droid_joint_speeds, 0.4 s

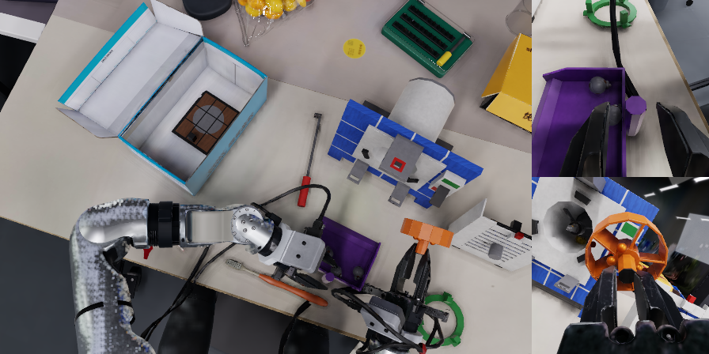R joints 12 -4 -1 -41 -25 4 9, 295 -159 145, 97 7 23, -6 -85 52, 13. L joints -64 51 -71 -14 -55 16 -32, 228 -57 48, -6 -87 -49, -100 8 -1, 33. Camera 140 12 807, 25 11 -96, 39 -92 0

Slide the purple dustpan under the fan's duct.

[0.00, 0.00, 0.00, 0.00, 0.00, 0.00, 0.00, 1.00, 0.00, -0.02, -0.01, 0.04, 0.00, -0.01, -0.03, 1.00]
